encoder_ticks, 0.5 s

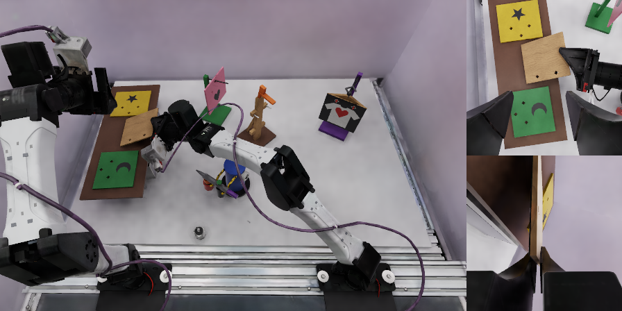R joints 52 152 135 -5 -17 -103, 442 287 143, 31 88 -34, 2 36 93, 5. L joints 14 78 98 -56 16 11, 348 352 339, 81 -8 -58, -8 -100 1, 64. Camera -133 7 827, 54 2 -84, 1 -100 -3
2636,3774,3585,1997,1851,880,5,2207,2937,3162,1406,2228,2171,64

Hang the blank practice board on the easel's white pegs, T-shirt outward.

2636,3784,3652,1918,1851,879,0,2207,2937,3162,1406,2228,2171,64
